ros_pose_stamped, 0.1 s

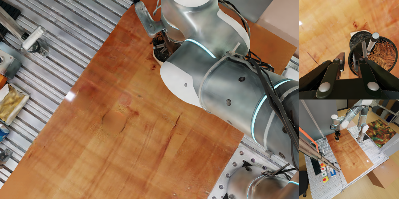R 462 -216 159, 2 -2 -100, 87 -49 2, 16. Camera 350 87 1069, 10 -15 -98, -84 -55 0
pose: {position: {x: 0.4615, y: -0.2159, z: 0.1585}, orientation: {x: 0.864, y: 0.503, z: 0.004, w: 0.012}}
gripper: {position: 0.0157}

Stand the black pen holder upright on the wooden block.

pose: {position: {x: 0.4625, y: -0.2154, z: 0.1596}, orientation: {x: 0.865, y: 0.502, z: 0.008, w: 0.010}}
gripper: {position: 0.0263}
